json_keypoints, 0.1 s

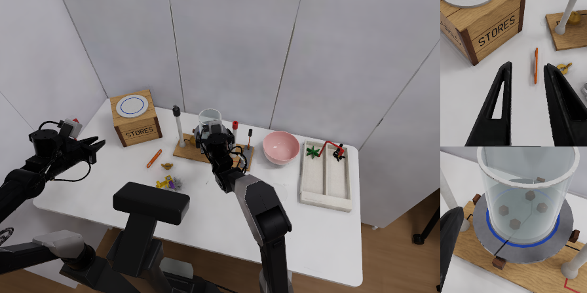R 450 -28 211, 89 36 -29, 38 -93 0, 97. L 283 299 277, 89 -17 -42, -18 -98 1, 28. Camera -138 -195 965, 57 14 -81, 24 -97 0
{"right": {"points": [343.2, -71.7, 246.1, 427.5, 25.6, 211.1, 471.5, -82.4, 211.3]}, "left": {"points": [175.7, 319.6, 327.4, 278.2, 275.8, 276.9, 286.9, 322.7, 276.5]}}

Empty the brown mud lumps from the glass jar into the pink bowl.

{"right": {"points": [349.7, -69.4, 240.5, 433.4, 28.8, 205.4, 478.3, -80.2, 205.5]}, "left": {"points": [175.7, 319.4, 327.2, 278.2, 275.2, 276.7, 287.0, 322.9, 276.3]}}
